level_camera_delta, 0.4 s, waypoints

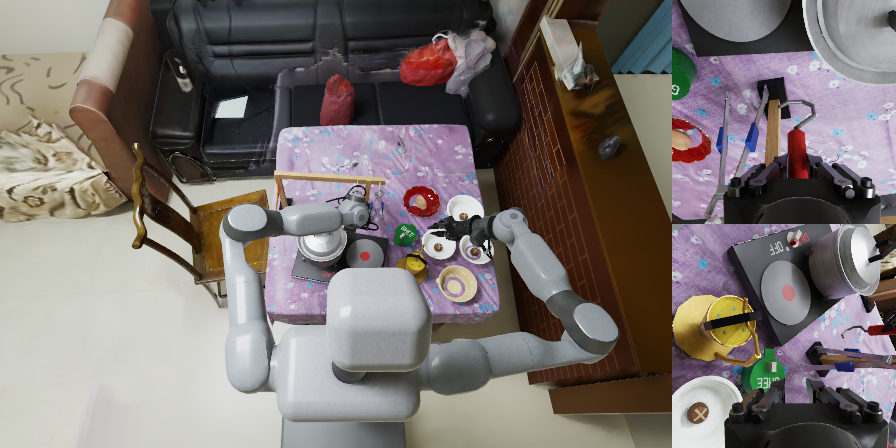R 339 1231 603, -56 77 32, -57 -63 52, 26. L 72 1256 736, 9 81 58, -98 -3 20, 22. Camera 1463, 0 89 46, 100 0 0

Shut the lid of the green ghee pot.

R500500500500500500501 L503506511500500500478
